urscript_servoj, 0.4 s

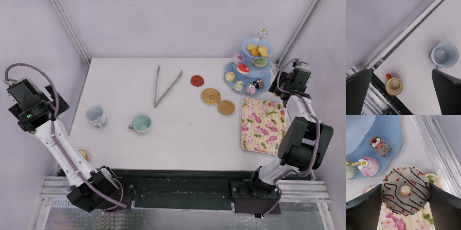R joints -20 92 63 -6 -1 5, 429 -452 152, 79 -25 -56, -37 -93 -9, 60. L joints 42 61 78 -56 -4 -3, 198 497 302, 53 57 -63, 73 -69 -1, 86. Camera -178 14 941, 50 3 -86, 3 -100 -2
servoj([-0.3463, 1.6004, 1.0981, -0.0961, -0.0236, 0.0913]) # right
rq_move(77) # right
servoj([0.7260, 1.0689, 1.3645, -0.9802, -0.0631, -0.0449]) # left
rq_move(0) # left

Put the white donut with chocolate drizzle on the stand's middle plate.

servoj([-0.4178, 1.6805, 1.2058, -0.0051, -0.6075, -0.2682]) # right
rq_move(127) # right
